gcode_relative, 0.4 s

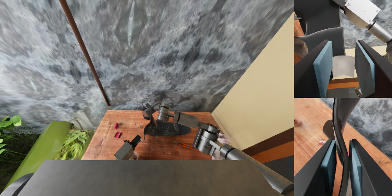R 552 -1 265, 55 36 -75, 65 -75 11, 13. L 298 58 281, 78 -62 2, -7 -7 100, 24. Base. Camera 69 1 823, 76 0 -65, 0 -100 0

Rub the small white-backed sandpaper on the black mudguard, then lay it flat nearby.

T1 G91 G1 X-0.2 Y18.4 Z-33.2 A-4.6 B-0.5 C0.3 S0.0
T2 G91 G1 X-60.5 Y-12.4 Z11.2 A15.3 B-6.3 C-14.9 S0.0
